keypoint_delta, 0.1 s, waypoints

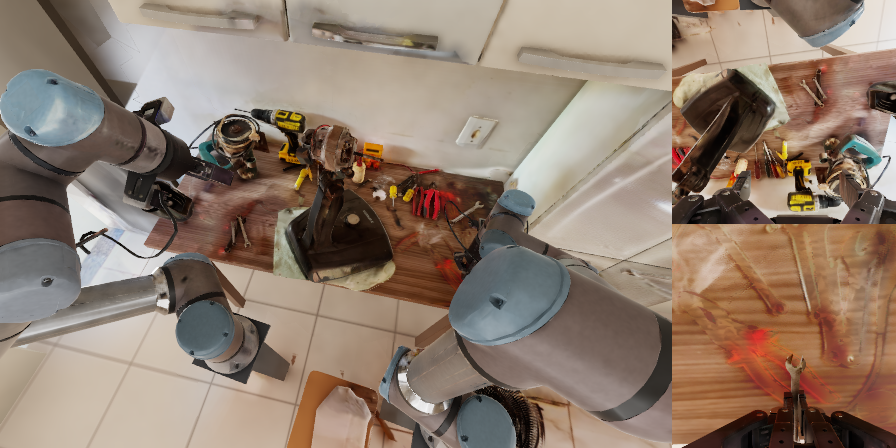R 416 861 330, -6 97 -23, 96 0 -27, 7. L -253 475 400, 16 88 45, -94 0 33, 88. Camera 911, 1 86 51, 100 -1 0

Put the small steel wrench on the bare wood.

R498528496508499497494499502
